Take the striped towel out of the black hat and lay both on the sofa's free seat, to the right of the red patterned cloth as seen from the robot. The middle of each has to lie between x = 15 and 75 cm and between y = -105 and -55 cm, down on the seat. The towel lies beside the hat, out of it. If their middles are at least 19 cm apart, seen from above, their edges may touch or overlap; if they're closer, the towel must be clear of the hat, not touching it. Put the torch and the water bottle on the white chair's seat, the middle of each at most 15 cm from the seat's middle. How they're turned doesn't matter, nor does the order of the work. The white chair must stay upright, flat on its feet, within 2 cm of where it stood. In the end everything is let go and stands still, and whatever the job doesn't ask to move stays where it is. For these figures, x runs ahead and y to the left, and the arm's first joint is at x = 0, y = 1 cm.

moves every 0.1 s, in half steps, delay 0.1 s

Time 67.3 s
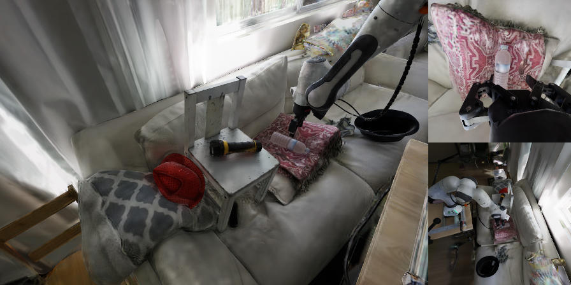C544 R584671436498600499435498424084e627517378

R506512522502508496500
R502508520504504496500
R500506518504502496500
R500504518504502496500
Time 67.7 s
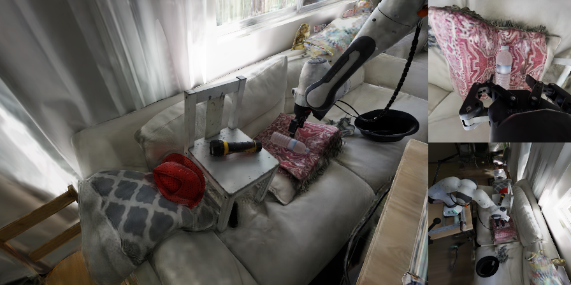C544 R585672437498600498433497426084e627518378

R500504518503502494500
R499504516
R499504510
R500504504
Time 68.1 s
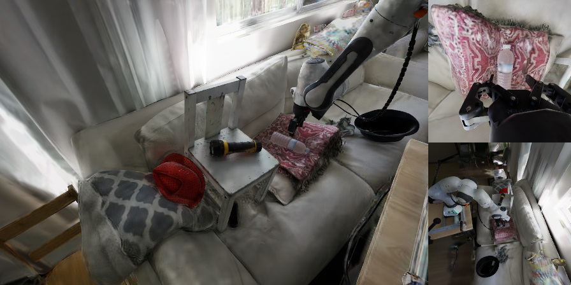C544 R584672439500600500433499425084e625518378

hold
R504500500
R504500500
hold
